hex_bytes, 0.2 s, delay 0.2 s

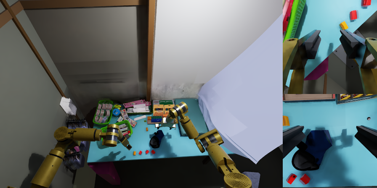R 172 1139 599, -3 97 24, 100 4 -2, 91. L -122 1097 434, 11 99 12, 74 0 -67, 38. Camera 1217, -1 76 65, 100 1 0

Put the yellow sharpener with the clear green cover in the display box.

8A55B37E880C919782000800800800800800800955
